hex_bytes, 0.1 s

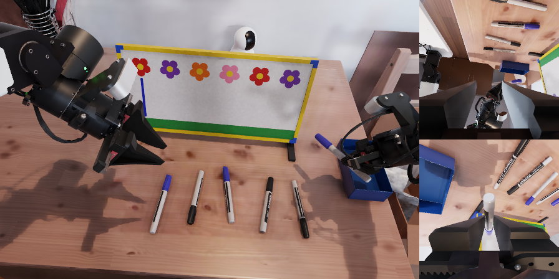R 279 446 333, -37 85 38, -88 -19 -43, 12. L -74 370 287, 75 65 -9, 1 12 99, 33. Camera 586, 2 76 65, 100 -3 0

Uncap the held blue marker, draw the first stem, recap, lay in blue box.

80874A81989F8418B2FFF8008008008008008009BF
